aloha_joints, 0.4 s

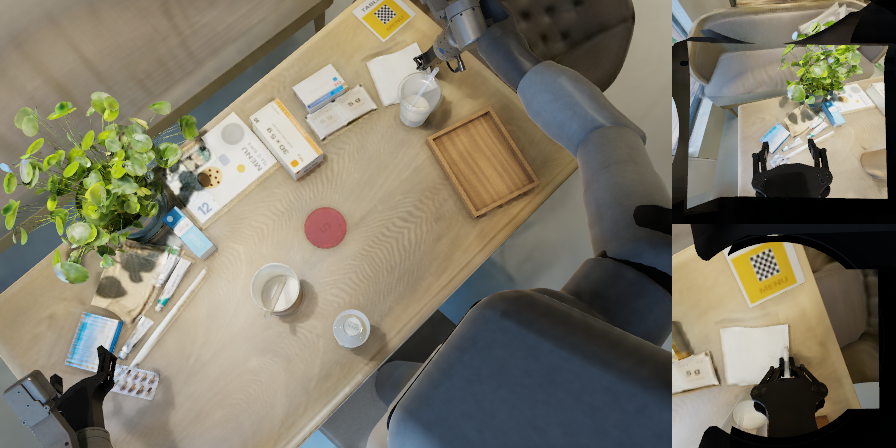R joints 21 45 -15 -52 66 59 -16, 436 -557 22, 25 -13 -96, -45 -89 0, 9. L joints 9 26 -19 -116 -10 57 -34, 463 325 232, 77 -23 -60, -27 -96 1, 72. Camera 178 48 1066, 16 -18 -97, -75 -66 0
[0.152, 0.453, -0.338, -2.021, -0.175, 0.987, -0.597, 1.00, 0.372, 0.791, -0.262, -0.905, 1.156, 1.021, -0.282, 0.12]

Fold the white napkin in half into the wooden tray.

[0.152, 0.453, -0.338, -2.021, -0.175, 0.987, -0.597, 1.00, 0.346, 0.808, -0.206, -0.977, 1.196, 1.067, -0.342, 0.00]
